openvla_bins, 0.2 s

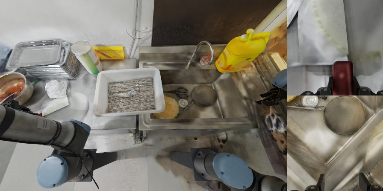R 693 21 676, -11 31 95, 70 -65 29, 57. L -703 140 744, 31 25 92, 44 81 -37, 33. Camera 757, -1 -42 -91

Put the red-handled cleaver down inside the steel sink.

128 128 128 128 128 128 168 128 132 119 128 128 128 1
